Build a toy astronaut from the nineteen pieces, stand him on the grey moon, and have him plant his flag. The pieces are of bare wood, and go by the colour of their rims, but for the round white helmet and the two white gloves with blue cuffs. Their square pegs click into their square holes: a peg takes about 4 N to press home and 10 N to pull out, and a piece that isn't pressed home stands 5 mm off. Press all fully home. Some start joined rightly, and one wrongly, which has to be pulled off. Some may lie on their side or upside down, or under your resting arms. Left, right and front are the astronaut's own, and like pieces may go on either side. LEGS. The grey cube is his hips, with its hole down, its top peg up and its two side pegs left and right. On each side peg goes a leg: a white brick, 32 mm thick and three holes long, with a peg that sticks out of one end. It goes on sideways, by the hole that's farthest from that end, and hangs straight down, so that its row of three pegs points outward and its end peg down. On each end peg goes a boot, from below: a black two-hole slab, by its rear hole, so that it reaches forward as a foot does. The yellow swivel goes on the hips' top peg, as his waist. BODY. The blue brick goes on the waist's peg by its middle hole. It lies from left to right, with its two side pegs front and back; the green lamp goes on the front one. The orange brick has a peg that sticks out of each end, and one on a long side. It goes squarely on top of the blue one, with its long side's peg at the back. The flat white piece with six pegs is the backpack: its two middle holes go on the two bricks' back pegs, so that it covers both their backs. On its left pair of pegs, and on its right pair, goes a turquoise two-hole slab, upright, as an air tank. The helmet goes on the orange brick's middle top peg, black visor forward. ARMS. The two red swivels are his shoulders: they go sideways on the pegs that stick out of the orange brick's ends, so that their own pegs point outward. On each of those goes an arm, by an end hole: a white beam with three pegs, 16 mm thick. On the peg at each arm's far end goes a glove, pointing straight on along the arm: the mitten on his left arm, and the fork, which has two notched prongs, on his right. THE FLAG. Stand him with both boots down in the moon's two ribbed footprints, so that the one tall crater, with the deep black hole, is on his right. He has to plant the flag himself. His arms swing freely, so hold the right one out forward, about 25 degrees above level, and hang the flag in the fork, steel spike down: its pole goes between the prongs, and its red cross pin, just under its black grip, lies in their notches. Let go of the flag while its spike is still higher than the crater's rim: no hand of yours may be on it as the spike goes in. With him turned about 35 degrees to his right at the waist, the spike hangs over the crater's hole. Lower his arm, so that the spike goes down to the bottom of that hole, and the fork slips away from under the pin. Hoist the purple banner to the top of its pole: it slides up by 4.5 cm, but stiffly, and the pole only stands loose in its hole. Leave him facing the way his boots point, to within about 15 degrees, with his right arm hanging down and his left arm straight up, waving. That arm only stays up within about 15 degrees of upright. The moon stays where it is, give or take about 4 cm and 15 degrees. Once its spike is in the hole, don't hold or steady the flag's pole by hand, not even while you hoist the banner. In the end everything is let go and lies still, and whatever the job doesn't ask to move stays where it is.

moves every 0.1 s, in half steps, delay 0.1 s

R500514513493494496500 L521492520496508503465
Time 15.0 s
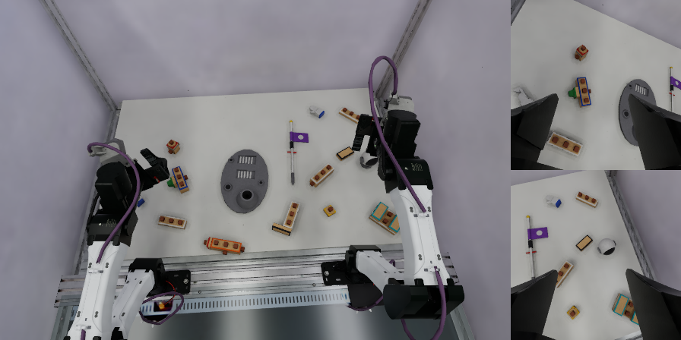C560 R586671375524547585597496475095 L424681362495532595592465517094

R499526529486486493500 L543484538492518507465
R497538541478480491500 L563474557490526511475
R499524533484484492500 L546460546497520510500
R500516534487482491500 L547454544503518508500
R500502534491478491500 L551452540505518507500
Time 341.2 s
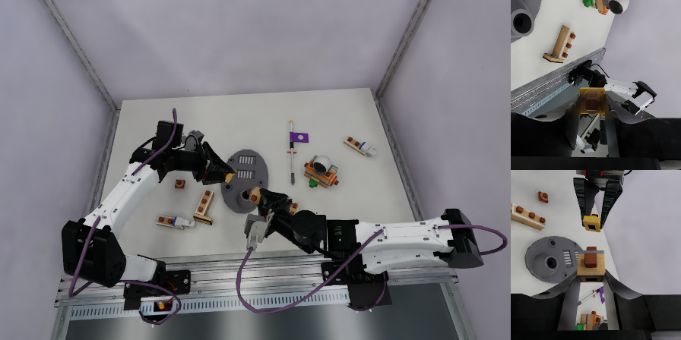C560 R500682338426515566528418550031 L481687356583551520544416533030

R483492511502502505490 L503462477476488476490
R493476505503500511490 L513464475478488477490
R496470503503500513490 L519474472481492481490
R496474503502500510490 L525474474488498485490
R497478501503500508490 L528476481495504488490
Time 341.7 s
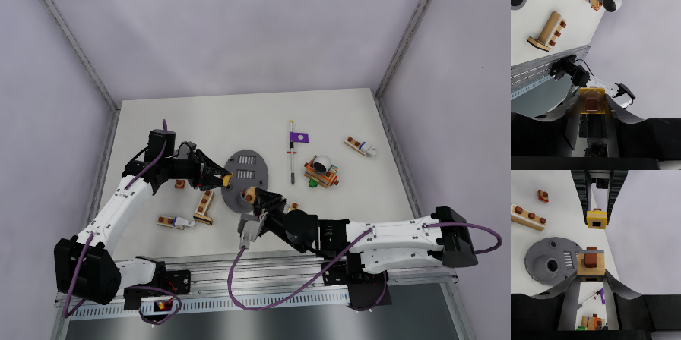C560 R498684339427516566528418550031 L480685352586546523531418548030

R499480502501500507490 L527484482496506491490
R499484502502500505490 L524488483497506494490
R500490500 L523488482498506495490
R502494501 L523486482500506496490
L518486487501506498490
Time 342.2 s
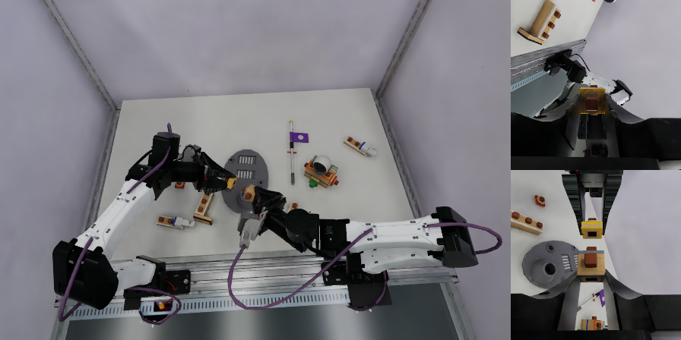C560 R497682339427513567530418549031 L484684350587544521529418550030

L513488493
L508490497
L507490499
L507490499
L507490499
L507490499
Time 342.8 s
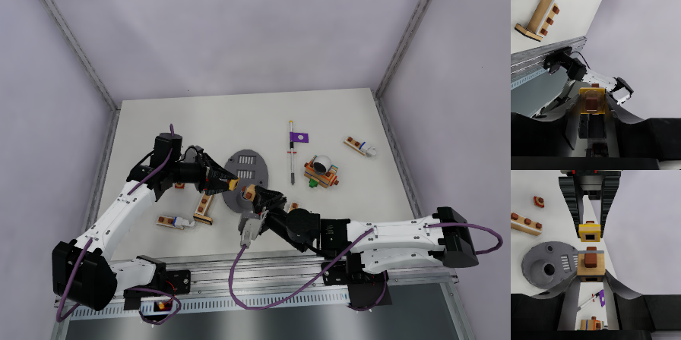C560 R498682339427512567531418549031 L485684348588544519530418549030

L504490500
L503490504
L500492504
L501496503
hold
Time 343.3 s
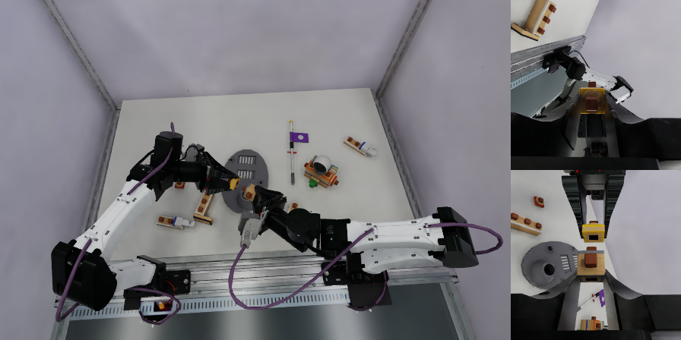C560 R498682339427512567531418549031 L485682348588543519530417547030

L500506500
L500506500
hold
hold
hold
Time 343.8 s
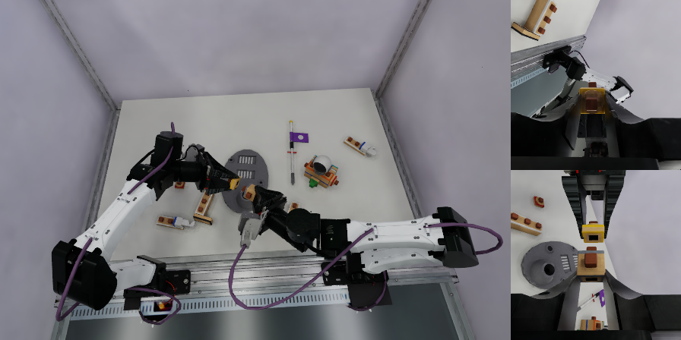C560 R498682339427512567531418549031 L485682348588543519530418548031

hold
L504502493497502496490
L506502488496504495490
L509502482494508495490
L509502482495508493490
L512504481497506494490
L516504481497506494490
L519504481498506495490
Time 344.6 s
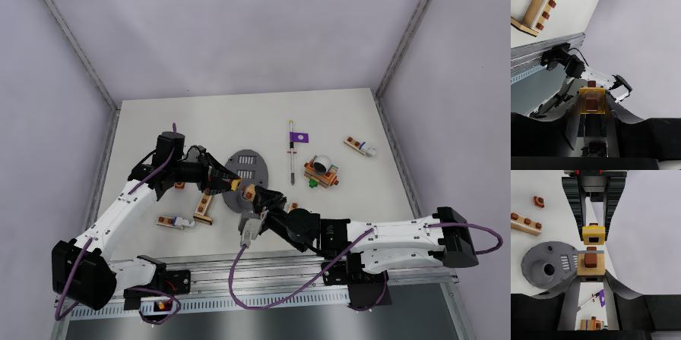C560 R498682339427512567531418549031 L487682347589543517530419550031

L513504484500504496490
L505506491
L500508496
L500508496
L500506496
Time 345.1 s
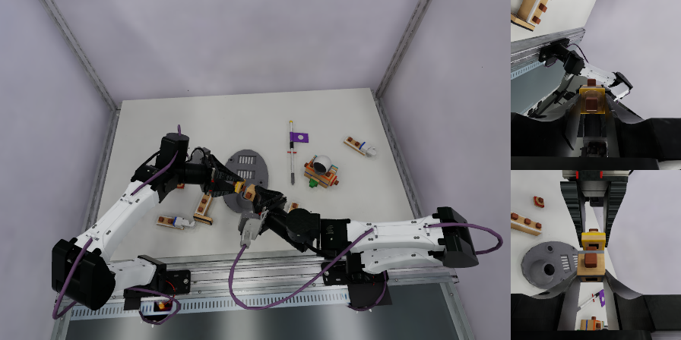C560 R498682339427512567531418549031 L489682346590542515530419551031

L498506495
L498504495
L500498496
L499494497
L499494497
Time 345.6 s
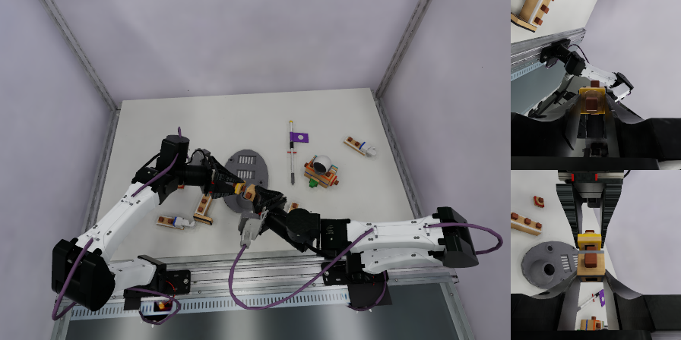C560 R498682339427513567531418549031 L489683345590542515529419550031

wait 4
L502500496
L503498495500500500490
L505498494
L508498493
L509498496
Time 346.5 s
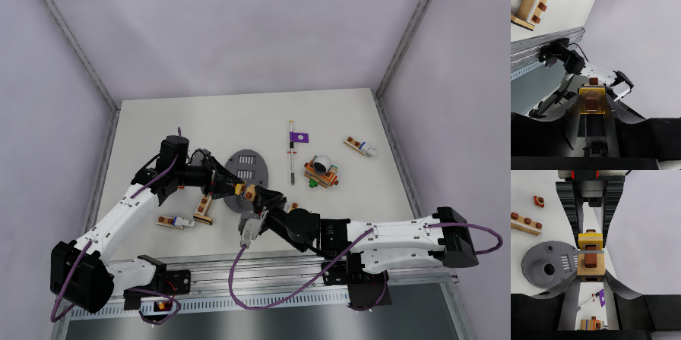C560 R498682339427513567530418549031 L489682344590541515529418550031

L511498497
L509498496
L507498495
hold
hold
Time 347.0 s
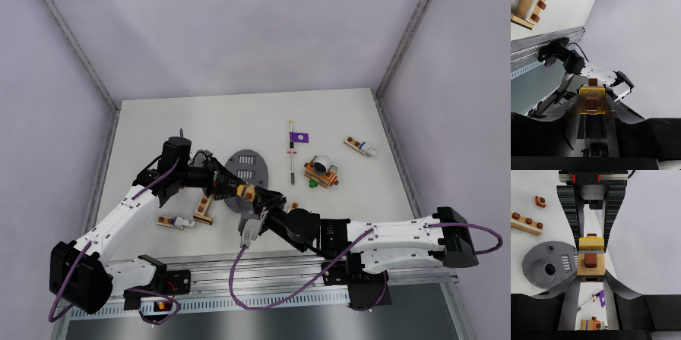C560 R497682339426513566530418549031 L490683344590541515529418550031

hold
hold
hold
hold
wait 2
R493496496498498504490 L507496486496504500490
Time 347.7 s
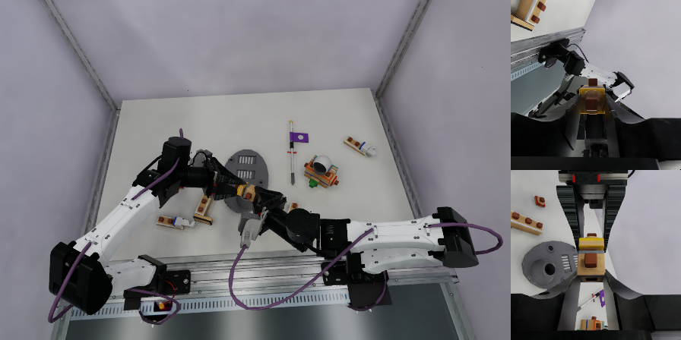C560 R498682339426513566530418549031 L491683344590541516529418550031

R488492494498494504490 L515492472490506502490
R482488491499492506490 L518490464486510502490
R479484489498490508490 L518486457482516500490
R480482492500490509490 L513486462495516493490
R480484492500492509490 L510486463507516486490
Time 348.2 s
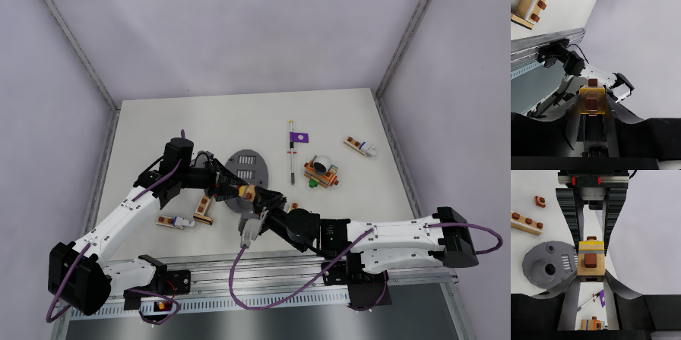C560 R498682339426513566530418549031 L492683343589542516529419551031

R481484493501492507490 L511488465512516486490
R483486494499494506490 L509490469512514486490
R488488496498496508490 L509490478506512492490
R494490499496500507490 L508492484502512496490
R496492500496502507490 L507492490500510500490
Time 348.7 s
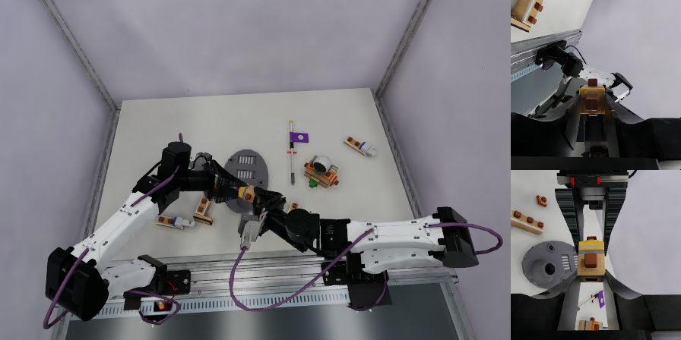C560 R497682339425514565527417549031 L491683342590539519526417549031

R497494501496502507490 L505492494499508502490
R499496502497502505490 L503494499498504504490
R503500504496504503490 L503496504497502505490
R503500504496504503490 L502496505497502505490
R503500504496504503490 L502496505
R503500504 L503496504
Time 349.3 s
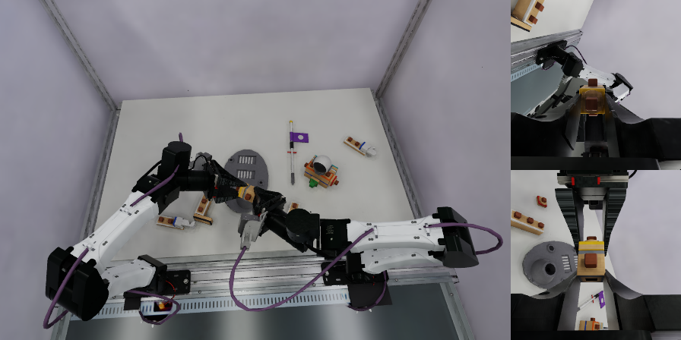C560 R497682339425514565528417549031 L491683342590540519527417550031

R503500504 L503496504
R503500504 L503496504
R503500504 L502496505
R503500504 L503496504
L501496503
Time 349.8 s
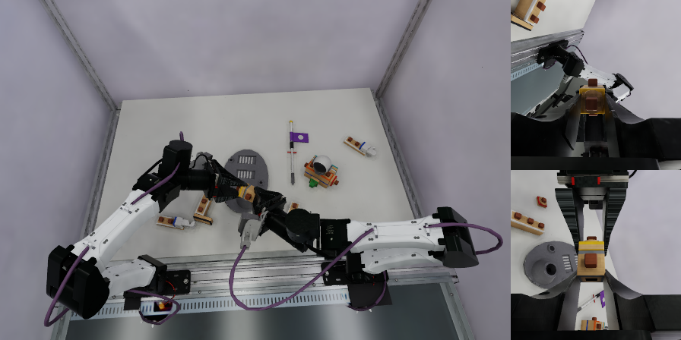C560 R497682339426514566529418550031 L491683343589542518528418551031

L499496502
hold
hold
hold
hold
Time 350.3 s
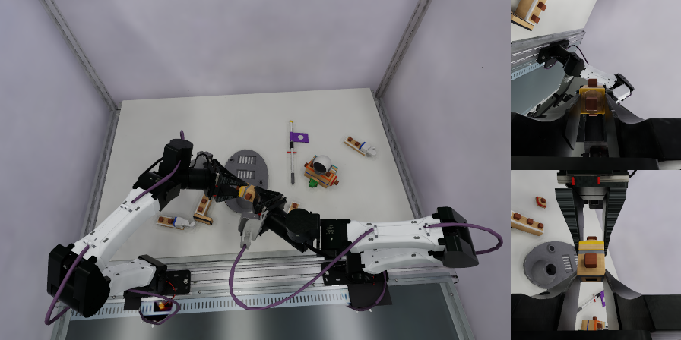C560 R497682339426513566530419550031 L491683343589542517529419551031

R504502500 L496500507502498501490
R508506502502504496490 L494502511501496503490
R511508501501504494490 L490504515500494504490
R515512501501506494490 L488506519500492504490
R515512501502506492490 L488506519500492504490
R515512501499506493490 L488508519501492503490
R515514501498504495490 L488506519504492502490
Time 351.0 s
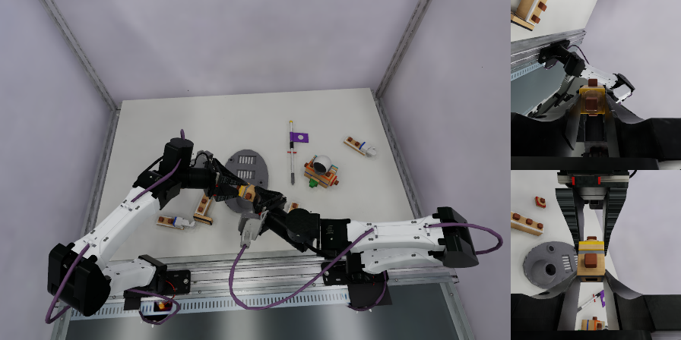C560 R498682339426513566530419550031 L491682343589543517530419550031

R515512501498504495490 L488506519504492502490
R515512501499504493490 L488506519504492502490
R515512501499504493490 L488506519504492502490
R515512501499504493490 L489506517504492502490
R515512501498504495490 L489506517502492501490
R515512501498504495490 L489506517502492501490
R515512501498504495490 L489506517501492503490
R515512501498504495490 L489506517501492503490
R515512501498504495490 L489506517501492503490
R515512501498504495490 L489506517502492501490
R515512501500506496490 L489506517504492502490
R515512501500506496490 L489506517504492502490
R515512501500506496490 L489506517502492501490
R511510501500504496490 L492504512502494501490
R508508502 L495504506
R504506502499502497490 L497502501500498500490
R500504500498500499490 L501500498501500498490
L502500496
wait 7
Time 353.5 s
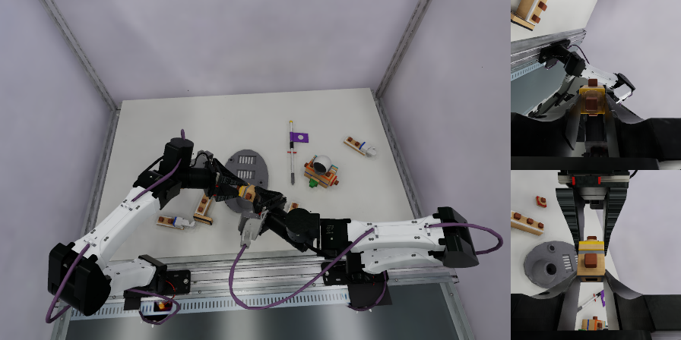C560 R498682339426514566530419550031 L492683343589543516530419550031

hold
hold
hold
hold
hold
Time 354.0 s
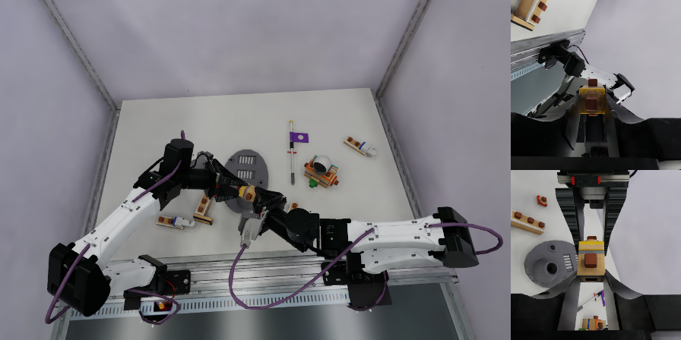C560 R498682339426514566530419551031 L492683343589543517529419551031

hold
L498502490499506502521
L495506484495508504521
L473498479497510505520
R493492496 L452490475495508506500
R487488491499494511490 L430496484496506512500
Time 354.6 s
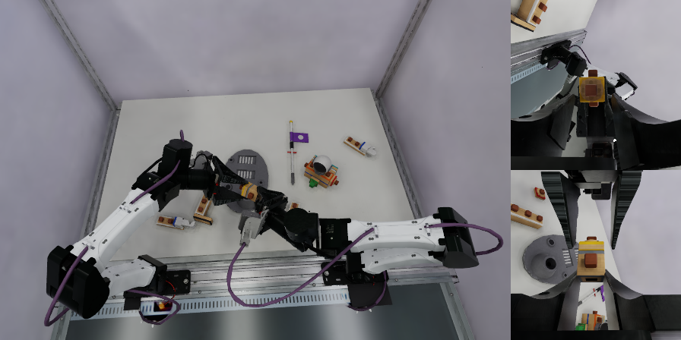C560 R499684340429517568529418550031 L490683342589543517530417547050

R483488489494494515490 L421500491501506516500
R482490491488496523490 L423520505501506523500
R483494494481498528490 L427542514498506530500
R484498496477500531490 L433556521496506534500
R485502499471502534490 L439572527493508539500
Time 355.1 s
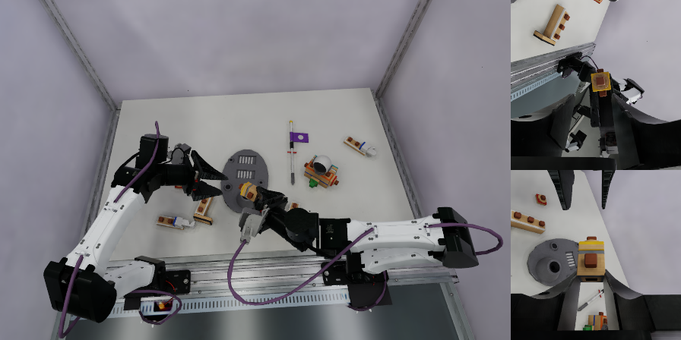C560 R499683340429515568536424554031 L476682346583550525538417540050

R484504501469502538490 L441582531495510545500
R485502499473502531490 L455568522493510539500
R485502499471502534490 L457572523493512544500
R483504498467502537490 L455576522493514548500
R481502502464502544490 L450584528495516554500
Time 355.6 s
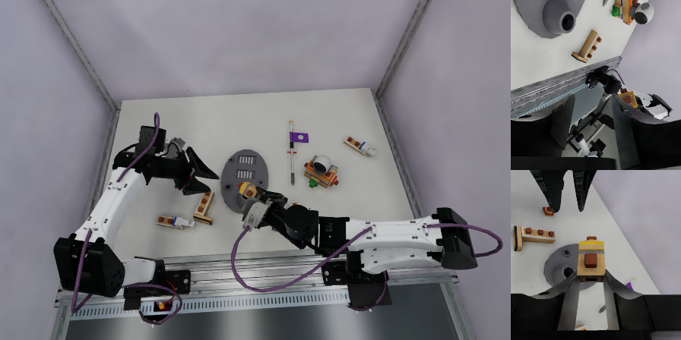C560 R498685341430514570550441563031 L468693354572566524557425534050

R481502502463504546490 L446590526493518557500
R479502501462502548490 L444590521491520556500
R480504499460502547490 L444586516490524558500
R480504499460502547490 L444582512488526557500
R481504497460502547490 L446578508488528557500
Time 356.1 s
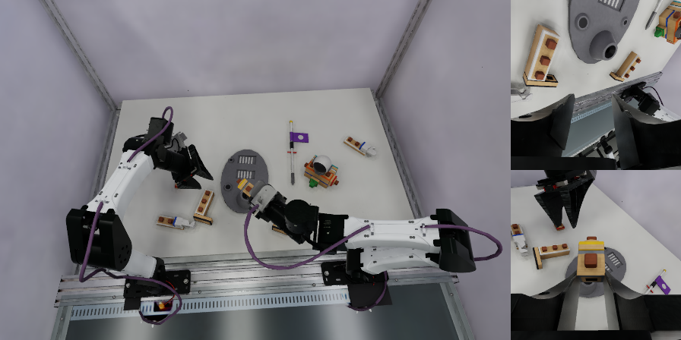C560 R496685343431512571566470569031 L459706362551583521580445524050

R479504496460502547490 L449572503485530555500
R479504496462502548490 L449568503482532556500
R480502499462502548490 L453564500480532555500
R482502500462502548490 L454562497479532554500
R482498500462500548490 L468558492478532552500
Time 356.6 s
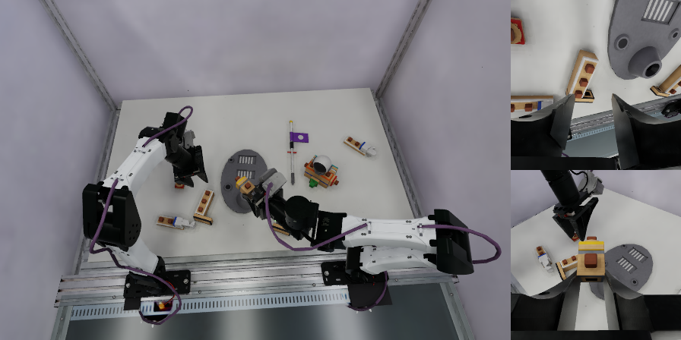C560 R494685344432510573573505568031 L453717368527595515595471509050

R482496500462500548490 L480552492476532551500
R483496498462500548490 L500546491475530543500
R483496498462500548490 L513542489475528539500
R483496498463500546490 L505530482478518529500
R484494501464500547490 L492520476479510523500
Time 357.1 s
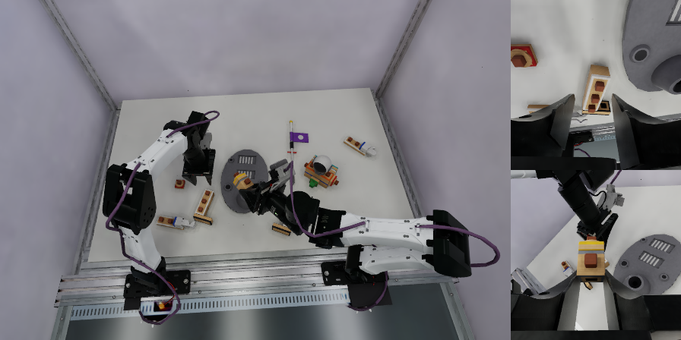C560 R492684345433508574571539559031 L456725372509599509599492490050

R486494502464500547490 L481510472480502517500
R487492503464498549490 L480508474482500513500
R487490503464498549490 L482508475482500513500
R487488503464498549490 L482510473482500513500
R488486501466498548490 L484510474483500511500
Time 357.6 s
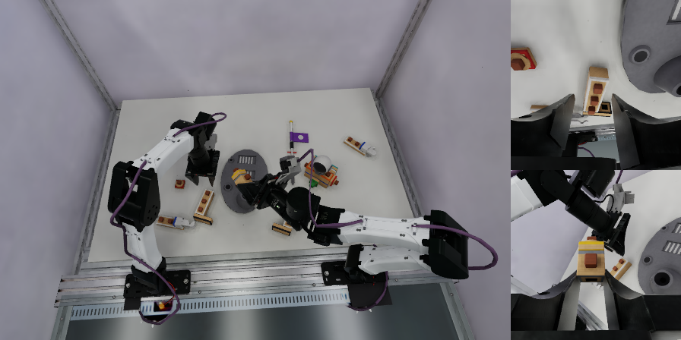C560 R491682348435507575558568544031 L456726371505600507599496487050

R490486502466498548490 L485508477485498508500
R492486503466498548490 L489502478488498505500
R493486505465498550490 L495498488495500502500
R495486506465498550490 L498496495
R496486507466496548490
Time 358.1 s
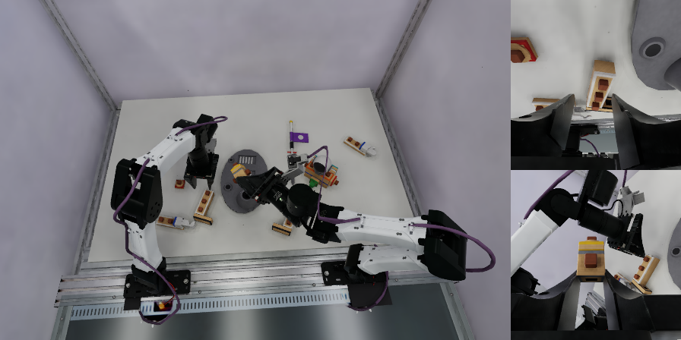C560 R490679350436504577537590526031 L454727368500600500599500487050

R497484505466496548490
R497482505468496549490
R498484504470496545490
R500488504472496542490
R500490504476494537490
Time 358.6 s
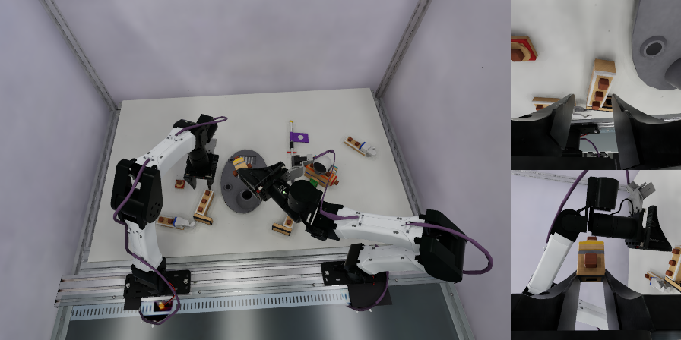C560 R491676353437502578510599506031 L454727368500600500599500487050

R502492505481496533490
R502496505483496529490
R501498503486496522490
R498498499492494516490
R497502494495494509490
